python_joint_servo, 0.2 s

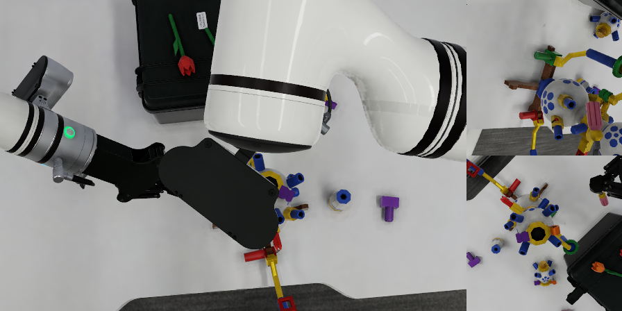R joints 104 86 -126 -72 81 105 -63, 374 -33 409, 31 -12 -94, 63 77 11, 25. L joints -48 -87 111 50 -106 -87 -29, 327 95 239, -18 -70 -69, 45 -68 58, 4. Camera 160 27 977, 27 -1 -96, -5 -100 0
right.servo_j([1.809, 1.496, -2.208, -1.254, 1.420, 1.840, -1.104])
right.gripper.move(0.025)
left.servo_j([-0.839, -1.522, 1.935, 0.865, -1.848, -1.511, -0.511])
left.gripper.move(0.004)

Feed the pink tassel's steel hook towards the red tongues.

right.gripper.move(0.026)
left.servo_j([-0.843, -1.552, 1.867, 0.865, -1.838, -1.537, -0.298])
left.gripper.move(0.000)
